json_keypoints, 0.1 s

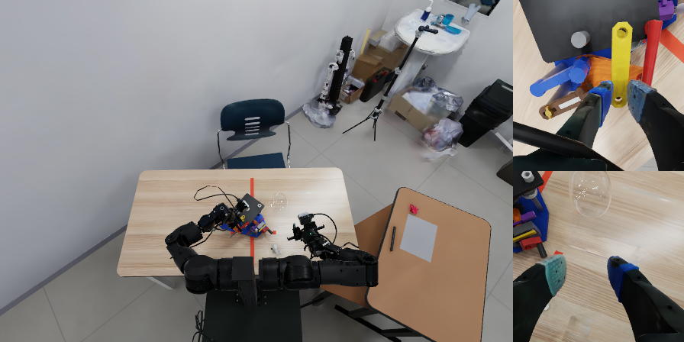R 261 -215 209, 73 24 -64, 32 -95 1, 33. L 302 72 136, 16 -22 -96, -79 -61 0, 13. Camera -172 -30 1359, 53 0 -85, -1 -100 -1
{"right": {"points": [173.8, -243.6, 285.8, 252.6, -189.6, 208.5, 269.7, -239.9, 209.1]}, "left": {"points": [282.6, 98.4, 251.8, 289.1, 62.0, 136.4, 315.5, 82.4, 136.3]}}

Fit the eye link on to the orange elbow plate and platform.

{"right": {"points": [173.9, -243.7, 285.9, 252.6, -189.2, 208.6, 270.0, -240.4, 209.2]}, "left": {"points": [282.5, 97.9, 249.9, 294.2, 65.8, 134.4, 310.1, 78.0, 134.4]}}
